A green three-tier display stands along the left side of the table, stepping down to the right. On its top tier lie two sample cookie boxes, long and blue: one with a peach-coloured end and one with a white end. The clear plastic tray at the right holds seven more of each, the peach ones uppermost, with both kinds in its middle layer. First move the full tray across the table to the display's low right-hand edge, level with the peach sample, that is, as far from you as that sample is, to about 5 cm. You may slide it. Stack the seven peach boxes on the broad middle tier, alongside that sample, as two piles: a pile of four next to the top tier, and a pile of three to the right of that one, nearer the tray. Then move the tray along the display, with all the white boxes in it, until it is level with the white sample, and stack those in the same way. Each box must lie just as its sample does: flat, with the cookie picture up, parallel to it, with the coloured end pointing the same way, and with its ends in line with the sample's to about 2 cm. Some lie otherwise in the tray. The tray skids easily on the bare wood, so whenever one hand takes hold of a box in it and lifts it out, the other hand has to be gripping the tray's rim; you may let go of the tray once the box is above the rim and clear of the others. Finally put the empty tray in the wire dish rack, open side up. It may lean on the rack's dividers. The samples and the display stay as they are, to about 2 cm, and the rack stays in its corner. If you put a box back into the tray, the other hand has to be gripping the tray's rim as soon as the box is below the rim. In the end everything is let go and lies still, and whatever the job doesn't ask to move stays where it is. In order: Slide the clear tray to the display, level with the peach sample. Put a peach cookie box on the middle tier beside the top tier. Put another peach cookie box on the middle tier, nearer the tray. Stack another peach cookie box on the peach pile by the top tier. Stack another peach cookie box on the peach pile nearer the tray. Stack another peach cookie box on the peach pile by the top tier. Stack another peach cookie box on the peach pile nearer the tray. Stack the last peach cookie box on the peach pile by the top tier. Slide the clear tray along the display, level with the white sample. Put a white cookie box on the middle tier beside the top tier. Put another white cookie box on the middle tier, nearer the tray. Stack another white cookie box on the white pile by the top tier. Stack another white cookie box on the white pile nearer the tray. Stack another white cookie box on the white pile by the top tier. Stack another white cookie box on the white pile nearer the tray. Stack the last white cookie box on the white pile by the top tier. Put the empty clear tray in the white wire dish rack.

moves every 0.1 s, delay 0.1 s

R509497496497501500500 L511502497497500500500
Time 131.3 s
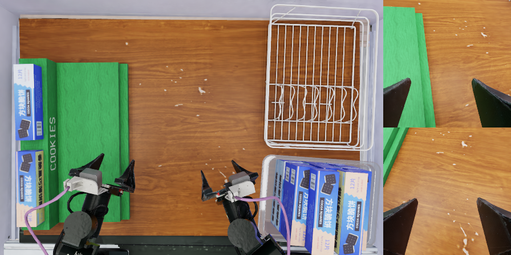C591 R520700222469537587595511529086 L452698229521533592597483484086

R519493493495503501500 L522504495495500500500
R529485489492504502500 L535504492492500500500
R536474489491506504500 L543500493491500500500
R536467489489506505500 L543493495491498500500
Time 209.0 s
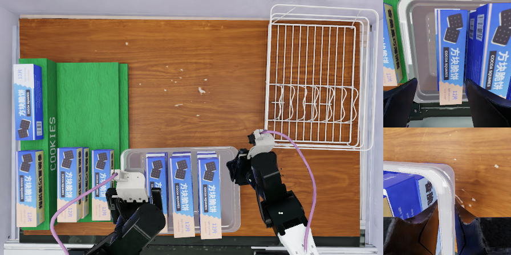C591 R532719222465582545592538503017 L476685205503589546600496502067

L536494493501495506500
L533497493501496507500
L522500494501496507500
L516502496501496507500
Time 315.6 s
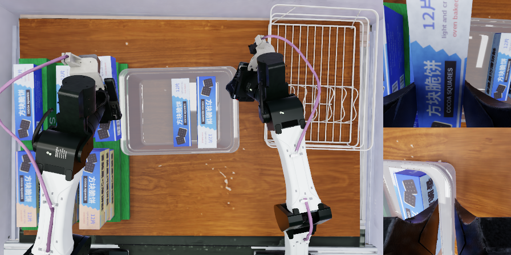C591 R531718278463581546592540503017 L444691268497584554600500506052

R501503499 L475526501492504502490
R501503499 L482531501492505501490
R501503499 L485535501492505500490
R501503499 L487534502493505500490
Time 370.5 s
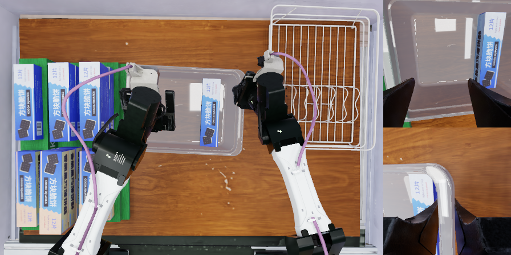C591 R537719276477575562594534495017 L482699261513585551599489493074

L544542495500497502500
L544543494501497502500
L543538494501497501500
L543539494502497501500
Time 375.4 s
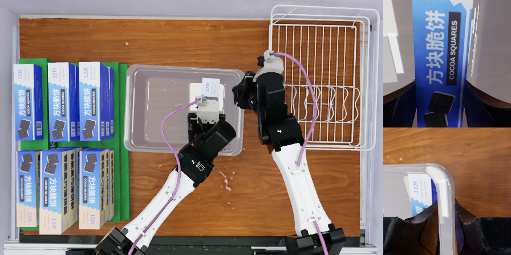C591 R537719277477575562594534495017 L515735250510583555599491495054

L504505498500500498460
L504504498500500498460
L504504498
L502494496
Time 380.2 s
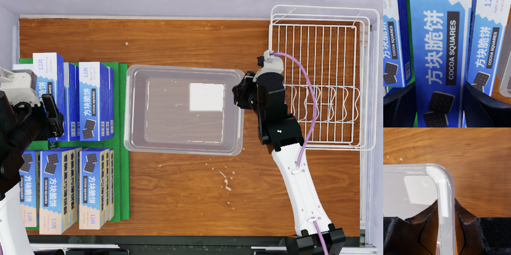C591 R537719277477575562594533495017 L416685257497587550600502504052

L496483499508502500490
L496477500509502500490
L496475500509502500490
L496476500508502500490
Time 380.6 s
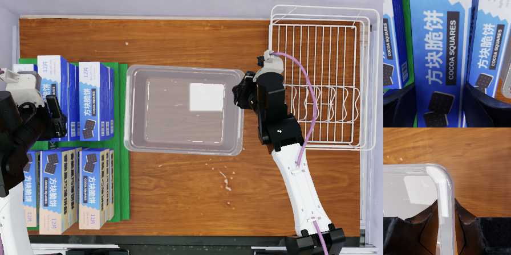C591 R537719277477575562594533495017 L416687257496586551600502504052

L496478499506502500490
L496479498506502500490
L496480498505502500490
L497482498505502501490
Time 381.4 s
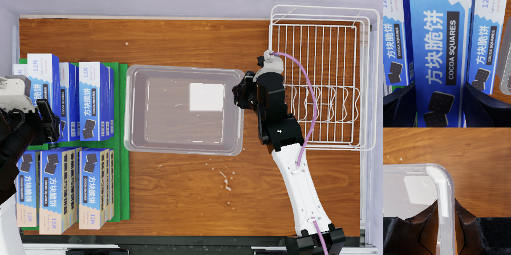C591 R537719277477575562594533495017 L415680256497583556600502502052

L501505503
L501506502
L501506502
L500506502
L500506502
L499506502
L499506502
R500500500500500500531 L499512504
R500500500500500500531 L499519507498499499490
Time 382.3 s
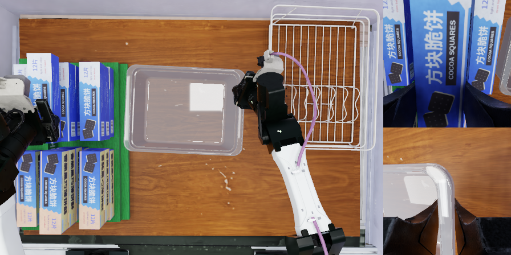C591 R537719277477575562594533495018 L415679256497582557600502502052

R500500500500500500529 L500525505
R501502497 L500529501497499499490
R501504488496500501500 L501526498
R500504480494499503500 L500516497
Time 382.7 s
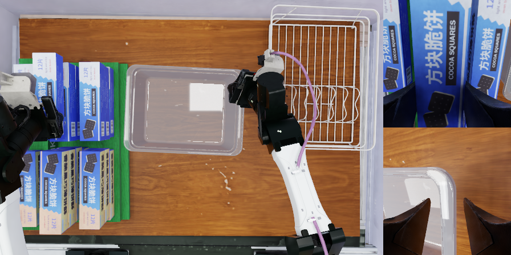C591 R536718278476573564594534496047 L415689257497585553600502502052

R498505467491497505500 L500501498503499500516
R496505456488495508500 L500492498504499500516
R493498452488494510500 L501481491503499500516
R492493453489494511500 L501471486
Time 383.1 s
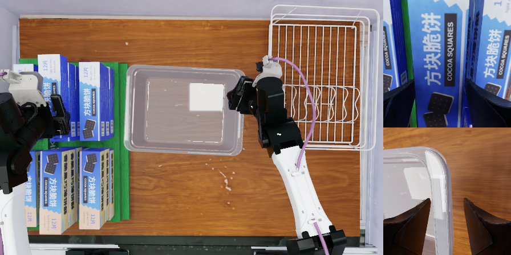C591 R535722270472577557593537496047 L415691259498584554600501502067

R494493459490495510500 L501459483
R496497463490496509500 L501450481
R498500472492498506500 L503451478
R501503478492499504500 L506465475496500499500
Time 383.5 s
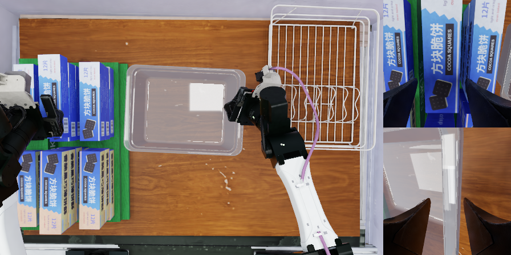C591 R533720263464577552590543498047 L414674259497577563600502503067

R502502483494499503500 L509488464492500499500
R503500485495499503500 L512505455489500498500
R503501485495500502500 L515508447489501498500
R504501486495500502500 L517492443495501499500
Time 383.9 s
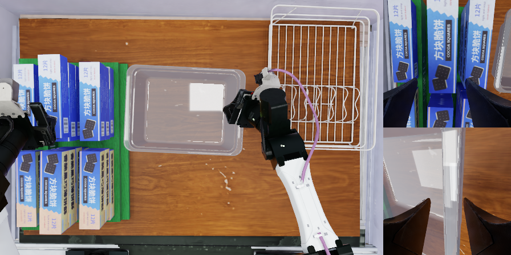C591 R533720261463578551590544498047 L415673252497581559600502502067

R504500488495500502500 L517479444
R503499492496500501500 L517478445502500500500
R502501494497500501460 L515483448
R500502496498500500460 L514491453
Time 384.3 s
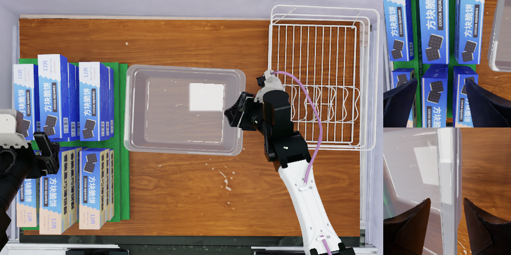C591 R534720259462578549589546496037 L420665237499578562600501500067

R499502497499500500463 L510497465498499500500
R499501499500500500484 L509501468496499500500
R499501499500500500484 L507504469495499500500
R499501499500500500484 L507502470496499500500
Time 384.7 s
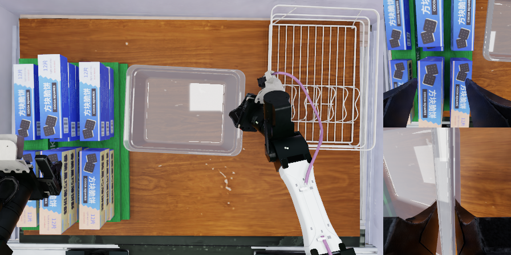C591 R534720258462579548589546495016 L422661231499577564600501500067

L507502470496499500500
L506502473496499500500
L505503476496499500500
L505505478495499500500
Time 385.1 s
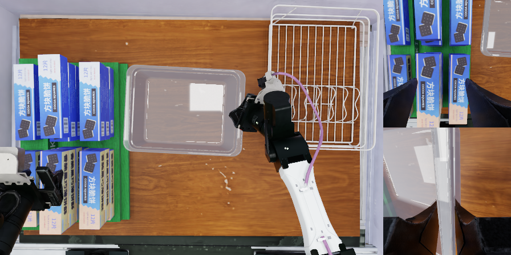C591 R534720258462579548589546495016 L423659226499575566600501500067

L505507478495499500500
L505506477495500500500
L505505476496500500500
L503504479496499500500
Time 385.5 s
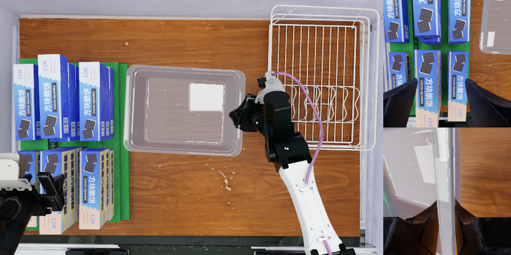C591 R534720258462579548589546495016 L424659224499575566600501499067

L503506482495499500500
L503507485495499500500
L503509487494499500500
L502509487494499500500
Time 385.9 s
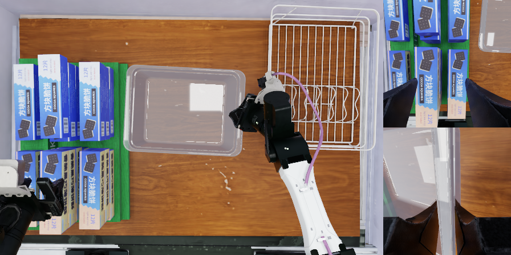C591 R534720258462579548589546495016 L424658223499575567600501499067

L502509487494499500500
L501508488495499500500
L501506491496499500500
L500502494
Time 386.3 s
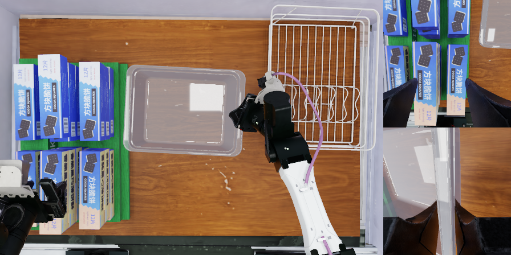C591 R534720258462579548589546495016 L425660220499578563600501500067

L500499498
hold
L500498501
L500498502
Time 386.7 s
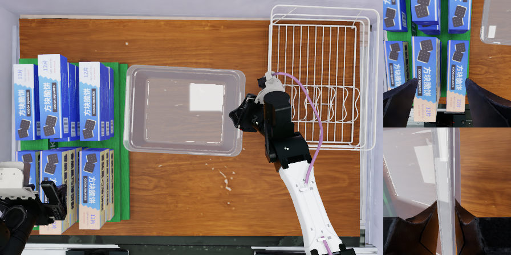C591 R534720258462579548589546495016 L425661219498579562600501501067

L500498502
L500498502
L500498502
L500498502
L500498502
L500498502
R500491501500500501490 L500498502
R500482501500500503490 L500498502
R499468501500500505490 L500498502
R498453500500499507490
R498439501502501510490
R498428504505502513490
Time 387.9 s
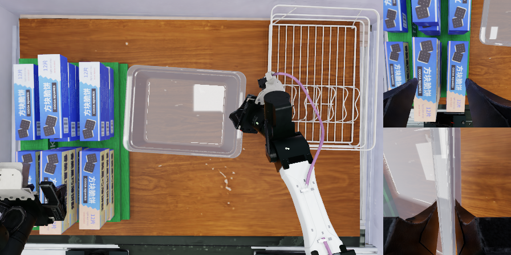C591 R534717256462581545588546493016 L425660219498578563600501501067

R498420504510506515490
R495422506511506515490
R491426509513504514490
R489420510516507516490
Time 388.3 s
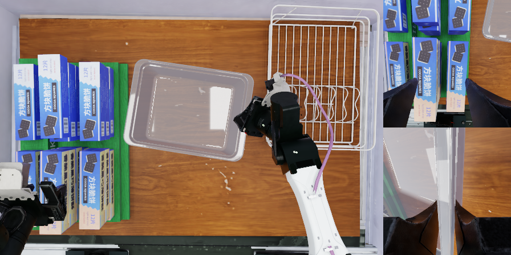C591 R537711254463581545587547487016 L425660219498578563600501501067

R488430511515505515490
R490421508517510517490
R490426510517507516490
R491418509519511517490
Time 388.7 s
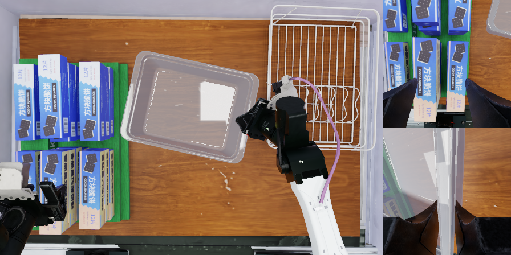C591 R537706252465580549585549481016 L425660219498578563600501501067

R489424514520508516490
R492417513521512517490
R490424515521509515490
R488430517520506514490
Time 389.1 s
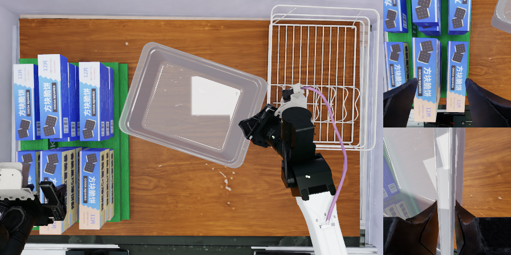C591 R539699250468578554581552473016 L425660219498578563600501501067

R490420517523510515490
R489426518522508515490
R489428518522506514490
R487430520522503514490
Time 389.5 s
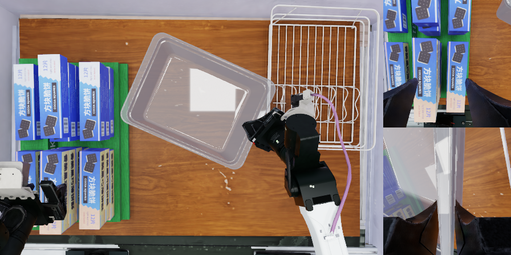C591 R540696249472577558578553467016 L425660219498578562600501501067

R493422517523508514490
R492425517523507513490
R492426517523506513490
R489428518523503512490
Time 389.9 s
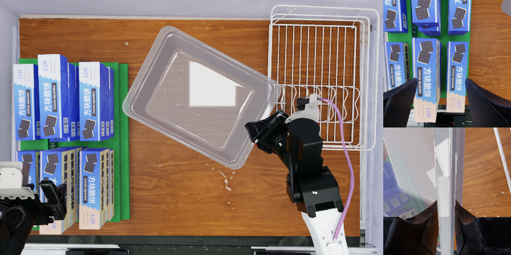C591 R542693249476575561576554463016 L425660219498578562600501501067

R494422516522508513490
R494427516521507512490
R493428516521507512490
R490429516522504512490
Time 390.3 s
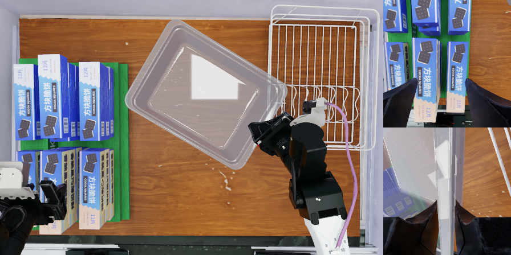C591 R543691249479575563574554460016 L425660219498578562600501501067

R488431517522501512490
R499426514521508511490
R499427514521508511490
R499429514520507510490
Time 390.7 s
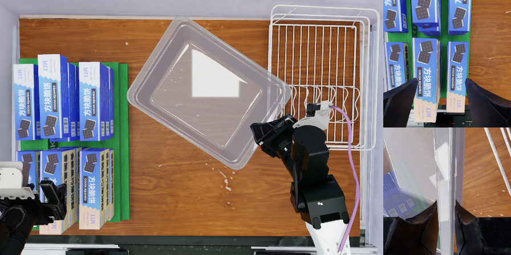C591 R544688248481574564571555457016 L425660219498578563600501501067

R509429514519512508490
R521435513516518507490
R534438510514525505490
R543439509513529504490
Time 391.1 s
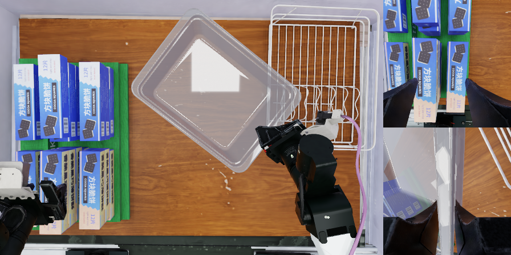C591 R548684245488575565566555449016 L425660219498578563600501501067

R550440509513532504490
R553442512514534504490
R554446512514534504490
R554450512514534503490
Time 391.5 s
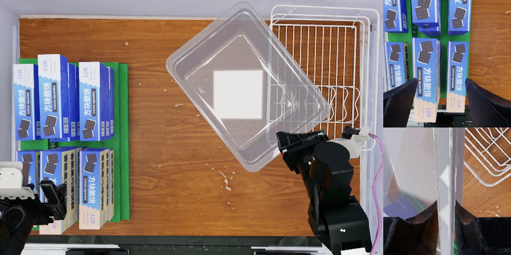C591 R561681242508578562551549430016 L425660219498578563600501501067

R553452512514533502490
R554453513514534501490
R552454515514532500490
R541456518516526500490
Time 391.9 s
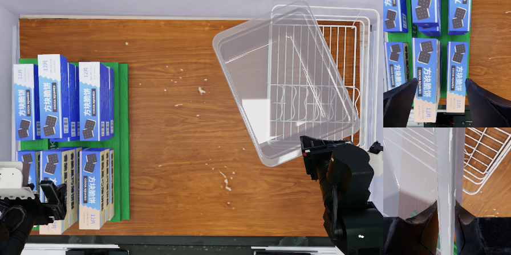C591 R574678238525581554531546417016 L425660219498578563600501501067

R538462521515524499490
R534470523514521498490
R532472522512520498490
R532474524512519497490
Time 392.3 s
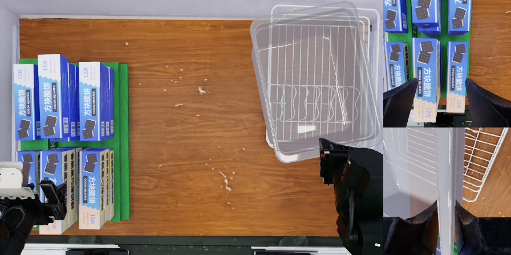C591 R581675237533580549518546413016 L425660219498578563600501501067

R528473524513516497490
R527473524513515496490
R525472523514514496490
R525472524514513495490
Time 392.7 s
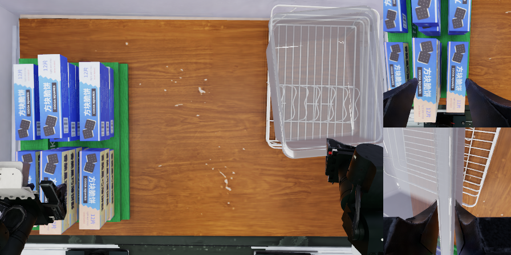C591 R584675237537582544510544411016 L425660219498578563600501501067

R526473525514513495490
R528473524514514494490
R527473524513513494490
R524474524514512494490
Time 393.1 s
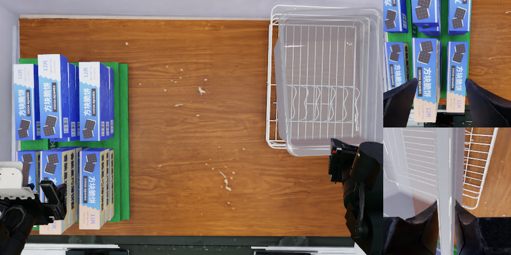C591 R587675237540582542505543410016 L425660219498578563600501501067

R521474524514510494490
R519474524514509495490
R518474524514508495490
R518474523514508494490
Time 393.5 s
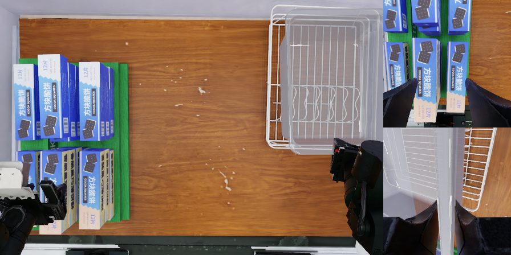C591 R588674237541582541503543410016 L425660219498578563600501501067

R517476522514507494490
R515479519512506495490
R510483517511504496490
R506486515509502497490
